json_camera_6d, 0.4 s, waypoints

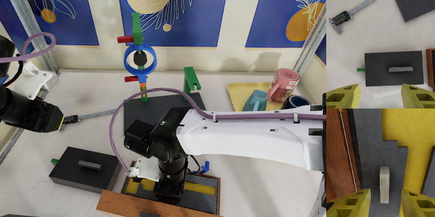R 22 215 536, 3 71 70, 22 -69 69, 30. L -272 29 486, 13 30 94, 96 19 -20, 42. Camera 606, -1 -70 -71
{"right": {"position": [0.022, 0.215, 0.536], "rotation": [-0.976, -0.133, 0.172, 0.215, -0.687, 0.694], "gripper": 0.030}, "left": {"position": [-0.272, 0.029, 0.486], "rotation": [0.235, -0.935, 0.267, 0.963, 0.185, -0.197], "gripper": 0.042}}

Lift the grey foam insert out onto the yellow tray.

{"right": {"position": [0.016, 0.219, 0.541], "rotation": [-0.975, -0.156, 0.162, 0.224, -0.685, 0.693], "gripper": 0.030}, "left": {"position": [-0.272, 0.029, 0.486], "rotation": [0.235, -0.935, 0.267, 0.963, 0.185, -0.197], "gripper": 0.042}}
